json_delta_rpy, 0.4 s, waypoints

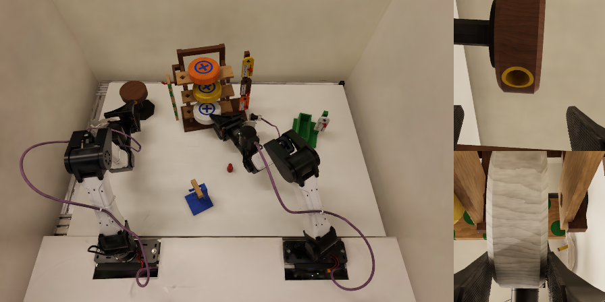R 470 32 119, 86 52 -1, -1 0 -100, 34. L 516 353 118, 98 18 -5, 5 2 100, 71. Camera -166 -8 964, 50 -1 -86, 0 -100 1

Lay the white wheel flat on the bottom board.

{"right": {"position": {"x": 34.8, "y": 3.8, "z": -9.7}, "rotation": {"roll": 0.8, "pitch": -1.5, "yaw": -1.5}, "grip": 0.00}, "left": {"grip": 0.87}}
